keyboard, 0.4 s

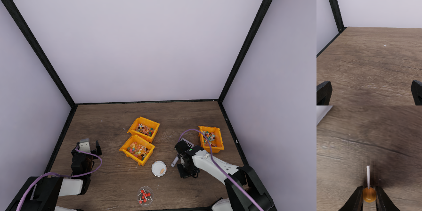R 163 854 260, 1 100 -3, 97 0 26, 13. L -383 775 395, -26 23 94, 97 5 25, 87. Camera 873, 1 75 66, 100 -1 0

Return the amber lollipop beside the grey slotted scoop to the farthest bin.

R> a1 r67 w2 i1 j1 x3
